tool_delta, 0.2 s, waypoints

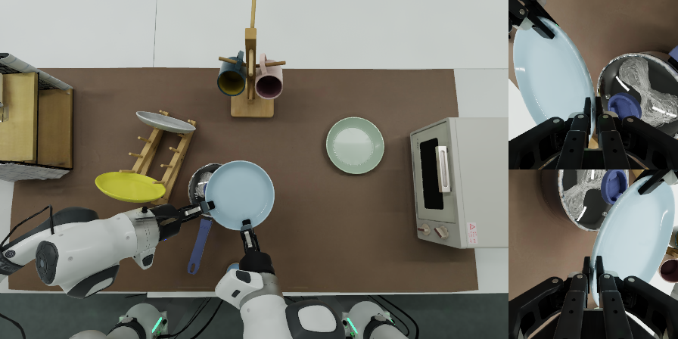R -17 669 -73, -17 76 63, -21 -65 73, 9. L -119 665 -23, 61 76 23, -71 65 -26, 7. Camera 879, 0 99 11, 100 0 0

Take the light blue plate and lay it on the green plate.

R499498500500500500491 L499501501500500500493
